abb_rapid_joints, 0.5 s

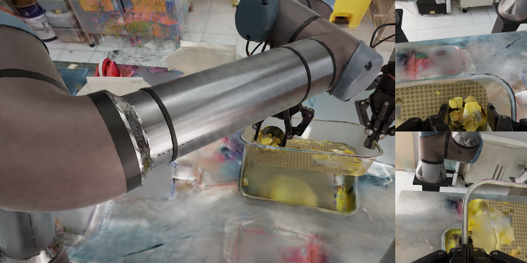R joints 77 -59 78 -58 -85 -9, 467 -253 173, -74 26 -63, 18 97 18, 4. L joints 45 -64 79 -79 -104 -31, 433 -33 191, -47 12 -88, 18 98 4, 56. Camera 71 5 769, 52 19 -83, 20 -97 -9
T_ROB_R: MoveAbsJ [77.1,-59.0,78.4,-57.8,-85.1,-8.9], vmax, fine, tool0;
T_ROB_R: g_MoveTo 3.7;
T_ROB_L: MoveAbsJ [44.9,-64.2,78.7,-78.8,-104.3,-31.1], vmax, fine, tool0;
T_ROB_L: g_MoveTo 56.1;

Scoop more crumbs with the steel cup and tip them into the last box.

T_ROB_R: MoveAbsJ [75.6,-64.0,86.5,-67.0,-83.3,-12.7], vmax, fine, tool0;
T_ROB_R: g_MoveTo 0.0;
T_ROB_L: MoveAbsJ [46.5,-63.2,76.1,-77.8,-108.1,-35.1], vmax, fine, tool0;
T_ROB_L: g_MoveTo 16.7;
